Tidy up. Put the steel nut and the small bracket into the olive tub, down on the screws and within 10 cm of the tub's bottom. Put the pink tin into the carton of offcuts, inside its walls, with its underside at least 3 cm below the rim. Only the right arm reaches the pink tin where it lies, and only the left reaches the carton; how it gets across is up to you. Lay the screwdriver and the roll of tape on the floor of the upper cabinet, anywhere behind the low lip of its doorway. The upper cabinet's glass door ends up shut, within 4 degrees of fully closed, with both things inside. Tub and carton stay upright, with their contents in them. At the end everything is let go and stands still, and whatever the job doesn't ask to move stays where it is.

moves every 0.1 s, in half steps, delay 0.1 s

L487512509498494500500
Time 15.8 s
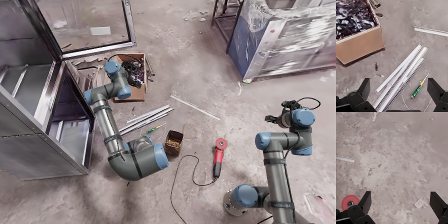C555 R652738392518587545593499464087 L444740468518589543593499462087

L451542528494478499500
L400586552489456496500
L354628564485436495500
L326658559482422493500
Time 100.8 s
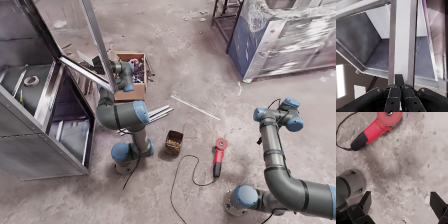C555 R643781384475594476567535566087 L387679446436446445466584458000

L489502467504498497500
L489500467
L490500471502498498500
L490500471502500498500
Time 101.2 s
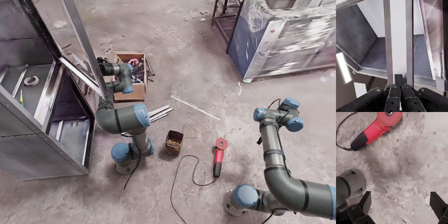C555 R643781384475594476567535566087 L385679440436448443467585459000

L488502472503498495500
L486502470505498495500
L486502468505498495500
L486500468504498497500
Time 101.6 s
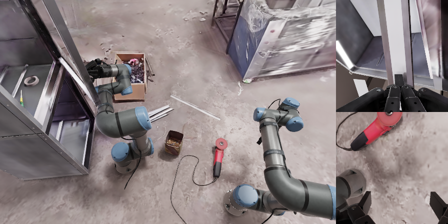C555 R643781384475594476567535566087 L383679436435451441470587461000

L488500472504498497500
L487500474504498497500
L485502474505498497500
L482502471505496497500
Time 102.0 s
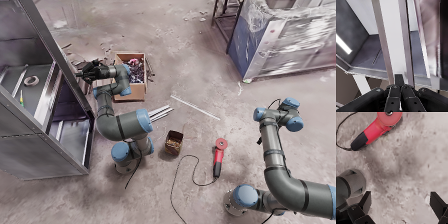C555 R643781384475594476567535566087 L380679430435454440472588463000

L482502471505496497500
L484500471505496497500
L485500474505498497500
L483500477505498497500
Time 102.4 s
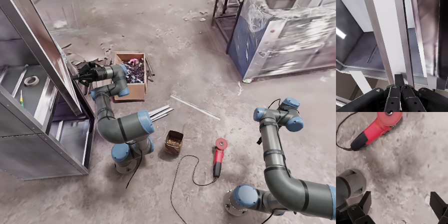C555 R643781384475594476567535566087 L377679425436457436474590466000

L481500475508498498500
L478500474508496498500
L478502474508496498500
L480500473507496496500
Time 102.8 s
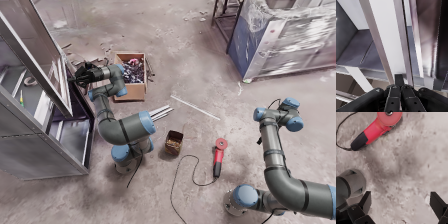C555 R643781384475594476567535566087 L374679421436461433476592469000

L483500477505498497500
L482500479505498497500
L479500478508496498500
L475500476508496498500
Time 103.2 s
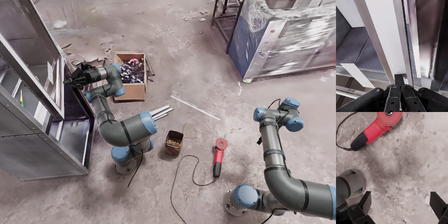C555 R643781384475594476567535566087 L370679417437465431478594473000

L477498476510496498500
L475500476508496498500
L480500482508496498500
L485500487
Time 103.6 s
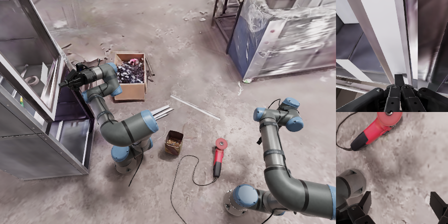C555 R643781384475594476567535566087 L366679413438469428480595477000

L490500492504498499500
L490500490
L488500492504498499500
L493500495
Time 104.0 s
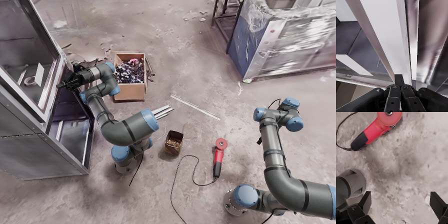C555 R643781384475594476567535566087 L364679411439471426480596479000

hold
L511500504
L522500506
L528500509
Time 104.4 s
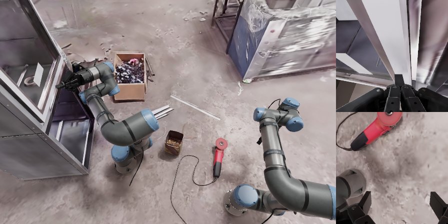C555 R643781384475594476567535566087 L366679411439472426480596480000

L518500507
L518494507500500500540
L520488508500500500540
L527482511500500500540
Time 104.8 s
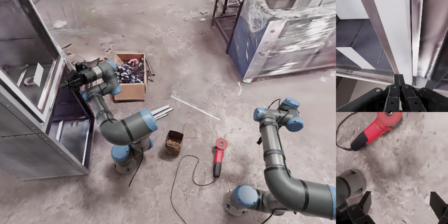C555 R643781384475594476567535566087 L369678412439472426480596480015

L525482511500500500540
L527482511500500500540
L527482511500500500540
L527482511500500500536
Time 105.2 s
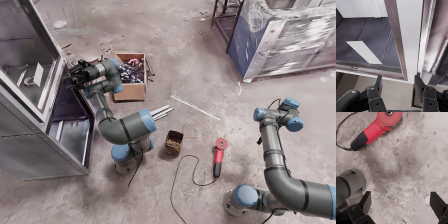C555 R643781384475594476567535566087 L374675414439472426480596480065

L518488509500498500523
L509494504500500498510
hold
hold
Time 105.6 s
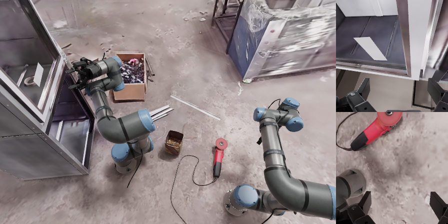C555 R643781384475594476567535566087 L376673415439472426481596480088

hold
hold
hold
hold
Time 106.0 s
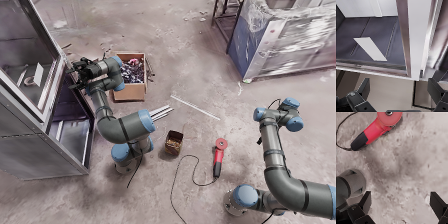C555 R643781384475594476567535566087 L376673415439472426481596480088

hold
hold
hold
hold
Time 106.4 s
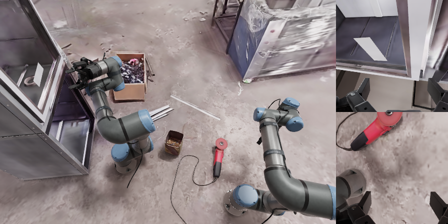C555 R643781384475594476567535566087 L376673415439472426481596480088

hold
hold
hold
hold
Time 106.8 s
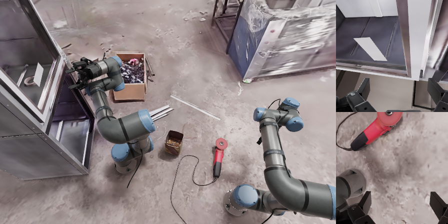C555 R643781384475594476567535566087 L376673415439472426481596480088

done
